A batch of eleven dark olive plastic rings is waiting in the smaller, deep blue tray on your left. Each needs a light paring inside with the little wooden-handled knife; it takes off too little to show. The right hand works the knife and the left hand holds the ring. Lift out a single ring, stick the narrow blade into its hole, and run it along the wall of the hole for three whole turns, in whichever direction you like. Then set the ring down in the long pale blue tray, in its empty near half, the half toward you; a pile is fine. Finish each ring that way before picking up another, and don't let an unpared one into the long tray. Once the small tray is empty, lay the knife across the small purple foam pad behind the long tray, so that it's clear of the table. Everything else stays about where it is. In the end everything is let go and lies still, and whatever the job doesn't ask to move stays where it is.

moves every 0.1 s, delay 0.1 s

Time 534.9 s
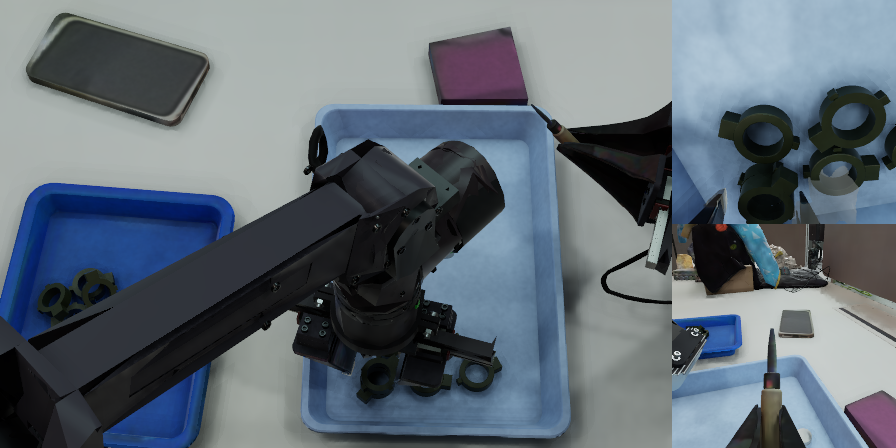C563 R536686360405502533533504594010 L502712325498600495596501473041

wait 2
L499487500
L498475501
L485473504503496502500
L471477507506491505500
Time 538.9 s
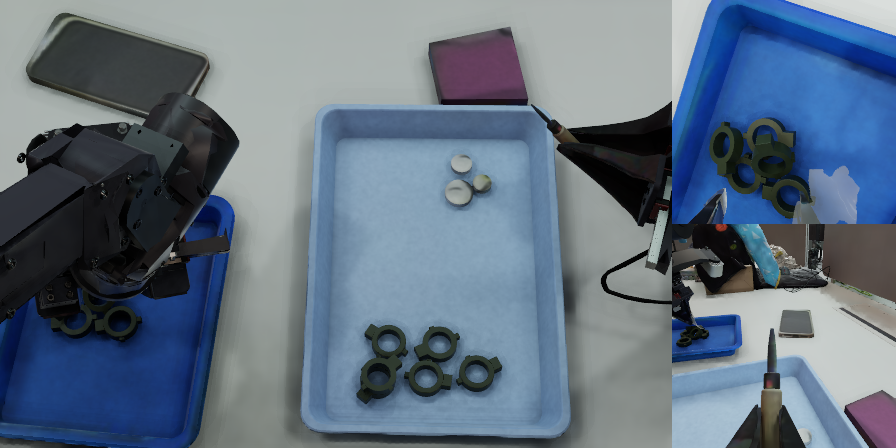C563 R536686360405502533533504594010 L448704342466591524592527529041

L499506501
L499506501499503502500
L499507502499504502500
L498508501499504502500
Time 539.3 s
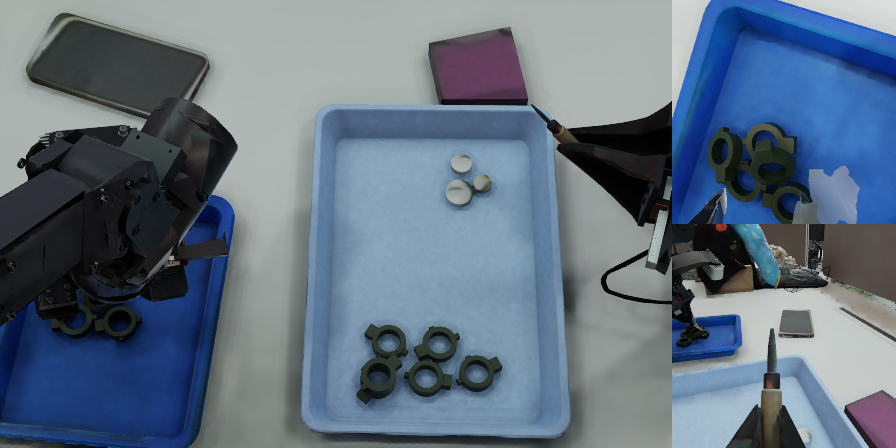C563 R536686360405502533533504594010 L448705343466591525592527527041

L498509501499504502500
L498509502499504502500
L499508502499503501500
L499508501
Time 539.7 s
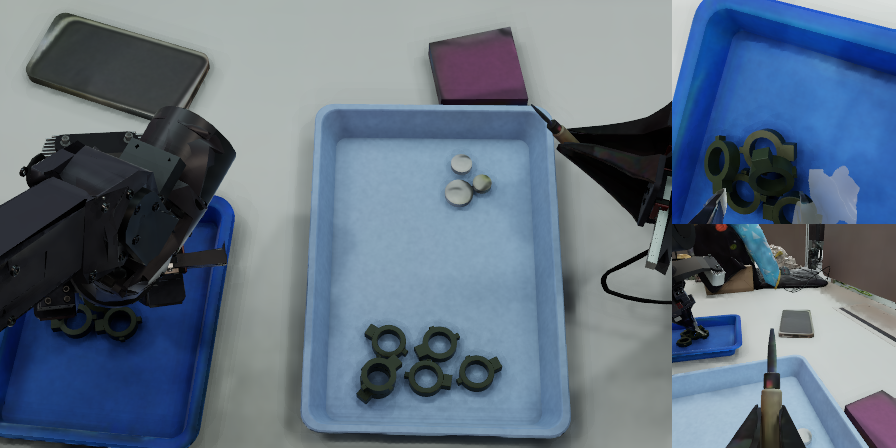C563 R536686360405502533533504594010 L447707343465590526593529524041

L498509501
L498509501
L499509502
L499509502
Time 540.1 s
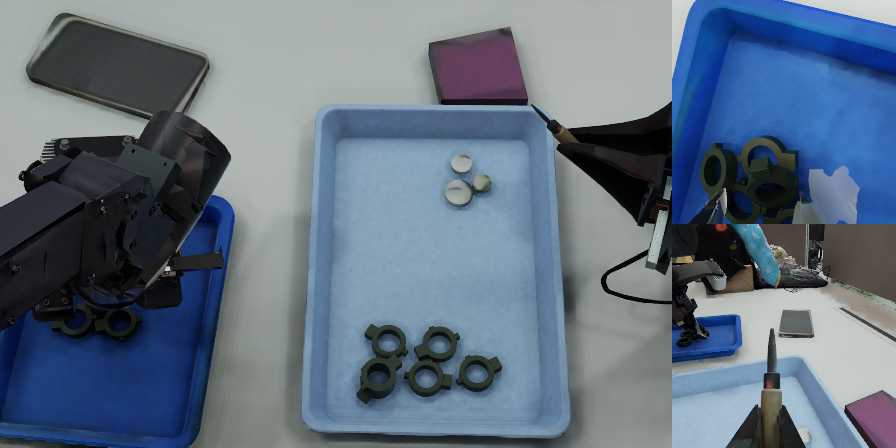C563 R536686360405502533533504594010 L446709344465590526593529523041

L499508501
L498509501
L499510501
L499509501
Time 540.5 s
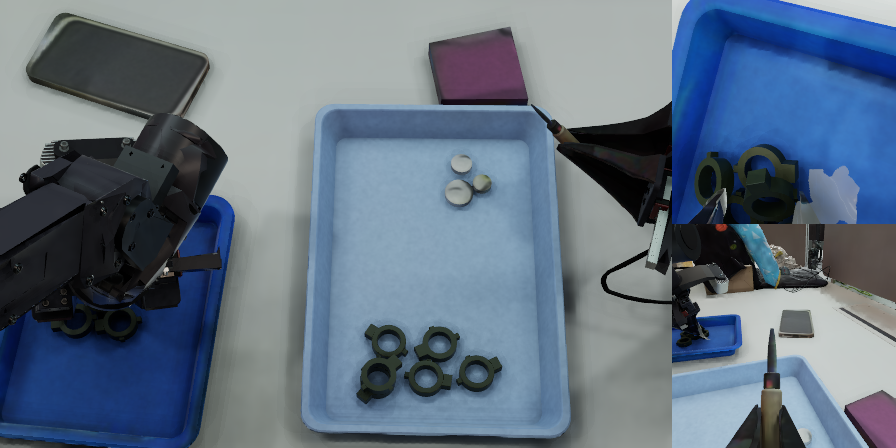C563 R536686360405502533533504594010 L445711345465590527593529523041

L500506500
L501504500
L501504499
L501503499
